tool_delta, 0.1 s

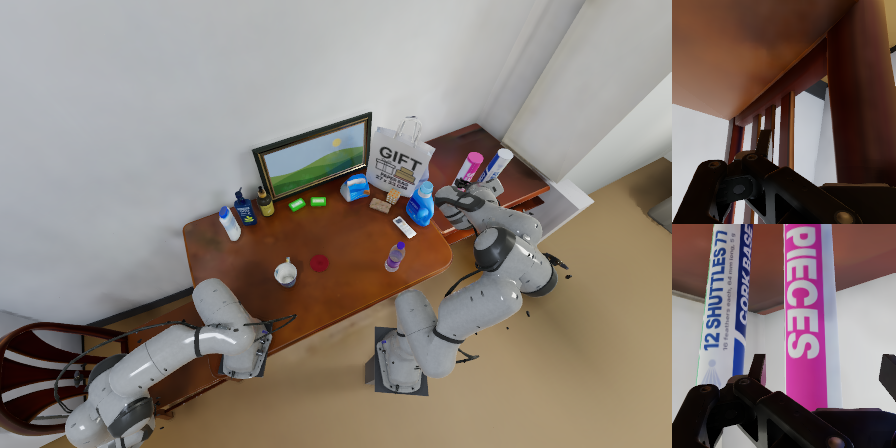R 631 991 840, 25 53 81, -95 0 30, 88. L -899 1493 -36, -55 64 54, -57 18 -80, 89. Camera 1244, 2 85 52, 100 -2 0

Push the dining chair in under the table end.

R500500500500500500501 L493474515499499498500
